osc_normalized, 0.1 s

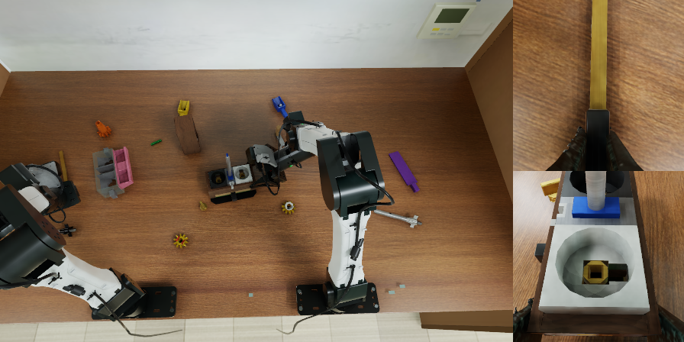R 336 -42 42, -16 80 -58, 98 20 0, 64. L 292 488 16, 46 19 -87, 38 -92 0, 14. Camera -46 -36 878, 43 -2 -90, -2 -100 2

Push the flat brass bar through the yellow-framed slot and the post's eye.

[0.000, 0.000, 0.000, 0.000, 0.000, 0.000, 0.51, -0.007, -0.026, 0.128, -0.003, 0.002, -0.050, 1.00]
